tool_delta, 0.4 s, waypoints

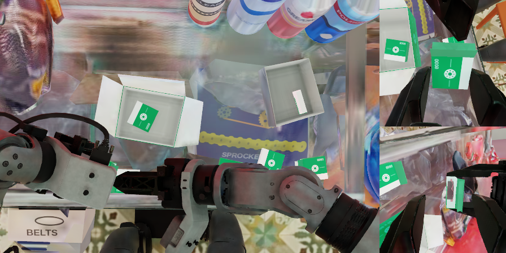R -53 580 -69, -87 49 -2, -49 -86 18, 44. L -101 598 -55, 46 87 -18, -34 -1 -94, 38. Camera 699, 5 100 1, 100 -5 0

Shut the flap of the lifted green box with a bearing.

R491503516500499500501 L500500500500500500489
